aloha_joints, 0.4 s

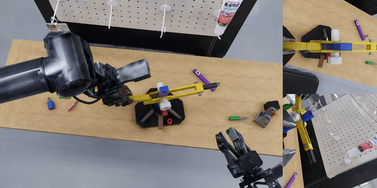R joints -7 -89 69 -127 -74 -52 0, 355 -235 331, 83 55 -2, 49 -75 -44, 42. L joints -96 40 -86 -109 87 72 -7, 432 68 350, 12 -36 -93, -94 -33 0, 16. Camera 136 -7 1164, 36 4 -93, 11 -99 0
[-1.673, 0.705, -1.505, -1.897, 1.523, 1.255, -0.115, 0.15, -0.116, -1.556, 1.204, -2.217, -1.285, -0.905, 0.000, 0.39]

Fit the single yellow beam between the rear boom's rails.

[-1.672, 0.673, -1.514, -1.871, 1.527, 1.247, -0.101, 0.00, -0.116, -1.556, 1.204, -2.217, -1.285, -0.905, 0.000, 0.40]
